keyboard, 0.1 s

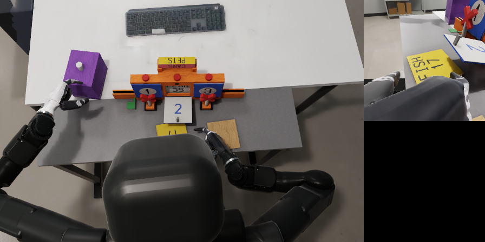R 25 1086 271, -92 35 15, 16 0 99, 77, tips -22 72 170, -24 160 175, -27 102 120, -46 104 116, -64 103 111. L -352 980 420, 70 63 34, -38 -8 92, 57, tips -6 80 167, -6 152 177, 7 100 122, 26 105 118, 44 108 116. Camera 1146, -2 95 31, 100 2 0

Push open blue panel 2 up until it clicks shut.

R> a3 w9 x3 L> a5 r1 w11 k2 j2 x9 thumb 0 1 0 index 0 -2 0
